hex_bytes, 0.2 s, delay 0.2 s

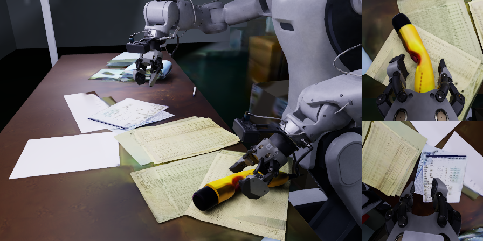R -122 293 975, -22 88 -41, -89 0 46, 42. L 134 405 575, -71 69 -12, -16 0 99, 79. Camera 433, 0 40 91, 100 0 0

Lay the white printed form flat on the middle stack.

6888229EC7E7510827A799917B76B17F677E7F856E
